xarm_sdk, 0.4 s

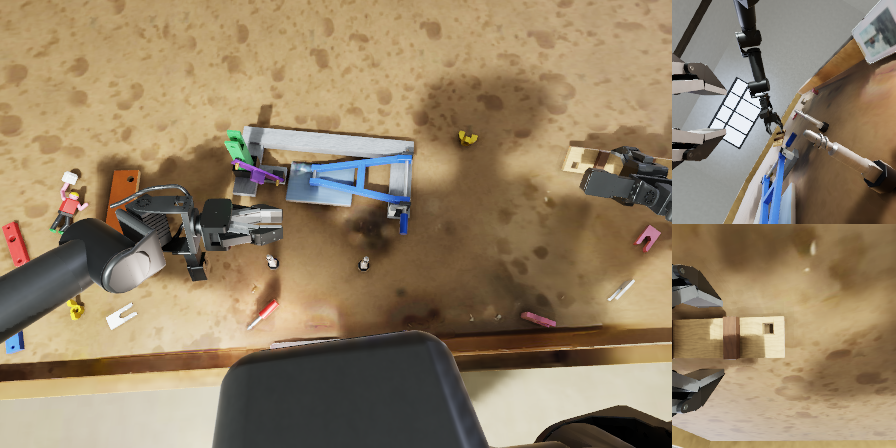R 451 -639 65, 63 -17 -75, 73 -20 66, 66. L 374 81 175, -7 -99 -12, 86 0 -51, 38. Camera 146 -2 848, 30 -4 -95, -11 -99 0
right.set_servo_cartesian([451.2, -639.0, 64.7, 138.9, -0.1, 74.8])
right.set_gripper_position(526)
left.set_servo_cartesian([374.1, 80.7, 174.9, -102.9, 58.7, 165.0])
left.set_gripper_position(301)

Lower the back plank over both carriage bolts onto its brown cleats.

right.set_servo_cartesian([455.9, -640.0, 59.3, 138.8, 0.0, 74.9])
right.set_gripper_position(530)
left.set_servo_cartesian([374.2, 80.7, 175.0, -102.8, 58.7, 165.1])
left.set_gripper_position(311)
